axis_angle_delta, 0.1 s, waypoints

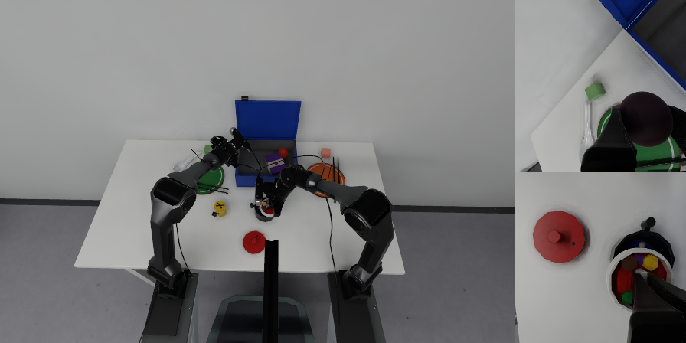R 251 -24 92, 0 28 -96, 100 -3 -1, 6. L 474 158 125, 59 15 -79, -56 -63 -54, 52. Camera -194 15 988, 55 1 -83, 1 -100 -1

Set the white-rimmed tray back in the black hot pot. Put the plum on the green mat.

right position: 0.3 0.2 0.5; rotation: -0.52 -0.85 0.06 0.6; gripper: 0.0
left position: -2.0 2.7 -3.1; rotation: -0.81 -0.53 0.26 1.2; gripper: 3.8
